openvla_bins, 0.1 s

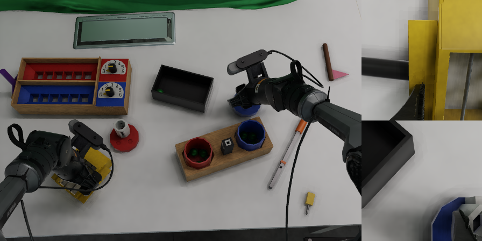R 167 -73 899, -17 -7 98, 91 -39 13, 32. L -242 127 835, -3 36 93, 81 56 -19, 82. Camera 858, -4 -39 -92

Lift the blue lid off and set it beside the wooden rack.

128 128 128 128 128 128 48 128 128 128 128 128 128 210
